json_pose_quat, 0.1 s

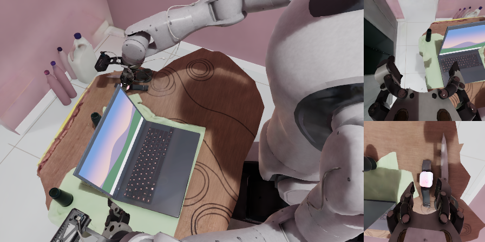R 585 -220 72, 35 2 -94, 0 -100 -2, 54. L 450 351 279, 77 -21 -60, -25 -97 2, 121. Camera 235 397 905, 9 -50 -86, -98 -18 0
{"right": {"position": [0.585, -0.220, 0.072], "rotation": [0.009, -0.984, 0.000, -0.176], "gripper": 0.054}, "left": {"position": [0.450, 0.351, 0.279], "rotation": [0.064, 0.889, -0.108, 0.441], "gripper": 0.121}}

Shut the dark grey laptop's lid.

{"right": {"position": [0.591, -0.216, 0.111], "rotation": [0.063, -0.983, 0.015, -0.169], "gripper": 0.068}}
